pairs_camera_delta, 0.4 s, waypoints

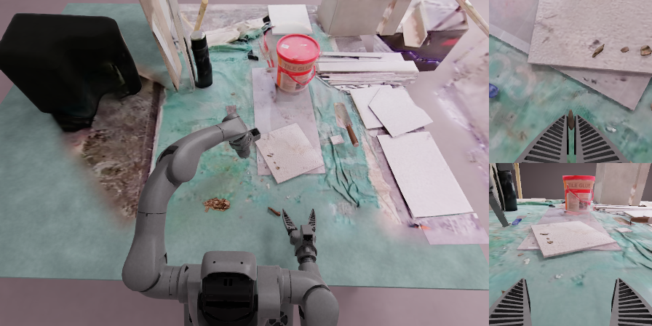R 236 214 1176, 2 -61 79, 100 -1 -3, 119. L 3 -40 1328, 11 26 96, 51 82 -28, 9. Camera 1187, -1 -52 -86

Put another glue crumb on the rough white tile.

R: grip=-1 | L: position x=+67 y=-26 z=+20 rotation rx=+8.5 ry=+5.7 rz=+1.2 grip=-3
